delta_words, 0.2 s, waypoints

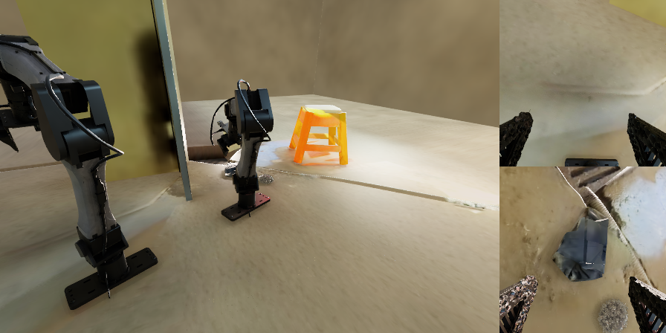R -73 364 1024, -11 85 51, 82 -22 53, 93. L -563 197 606, -32 89 32, 72 0 70, 94. Camera 509, 0 40 92, 100 0 0

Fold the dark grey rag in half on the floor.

R right 2 up 1 away 1 tipright 1 open 1 L right 0
